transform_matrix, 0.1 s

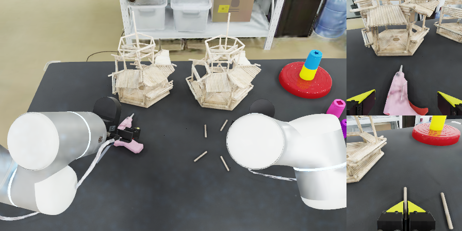R 641 -193 15, 66 -27 -70, -38 -93 0, 3. L 625 203 44, 66 -25 -71, -34 -94 1, 85. Camera 94 41 690, 67 2 -74, 0 -100 -2
right matrix: 0.650 -0.378 0.659 0.641 -0.269 -0.926 -0.266 -0.193 0.711 -0.004 -0.703 0.015; gripper: 0.003
left matrix: 0.665 -0.344 0.663 0.625 -0.240 -0.939 -0.247 0.203 0.708 0.005 -0.707 0.044; gripper: 0.085

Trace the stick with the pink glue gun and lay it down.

right matrix: 0.657 -0.378 0.652 0.641 -0.269 -0.926 -0.265 -0.183 0.704 -0.001 -0.710 0.024; gripper: 0.000
left matrix: 0.665 -0.346 0.662 0.631 -0.241 -0.938 -0.248 0.202 0.706 0.005 -0.708 0.025
